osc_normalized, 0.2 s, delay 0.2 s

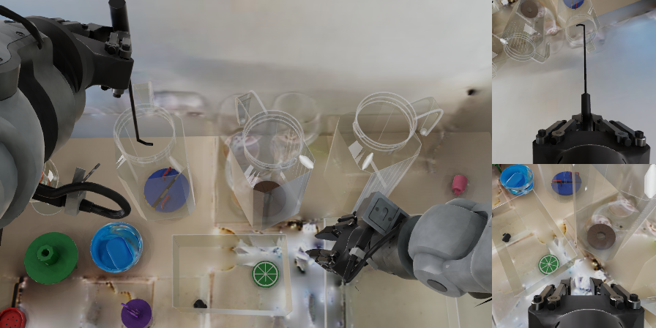R 362 -148 78, 25 40 -88, 85 -53 0, 31. L 459 81 491, 71 -14 -69, 29 95 11, 14. Camera 115 -36 962, 40 -1 -92, -2 -100 0

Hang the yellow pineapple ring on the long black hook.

[0.000, 0.000, 0.000, 0.000, 0.000, 0.000, 0.33, 0.022, -0.308, 0.040, -0.107, 0.007, -0.111, 1.00]
